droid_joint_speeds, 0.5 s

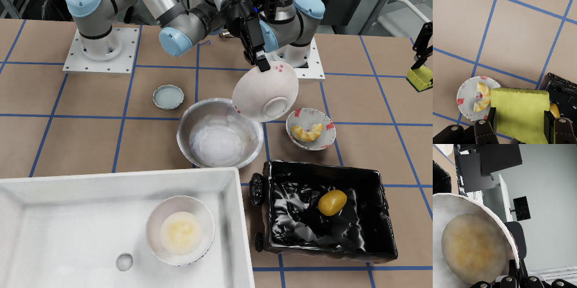R joints 141 -70 113 -214 -121 -73, 434 148 375, 93 33 -15, 21 -15 97, 6. L joints -56 -81 -94 -93 92 -75, 435 506 366, 0 0 -100, 94 35 0, 47. Camera 870 18 798, -50 6 -86, 1 100 6

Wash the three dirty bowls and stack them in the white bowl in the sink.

[-0.17, -0.07, 0.03, 0.46, 0.27, 0.62, 1.00, 0.00, 0.00, 0.00, 0.00, 0.00, 0.00, 0.92]
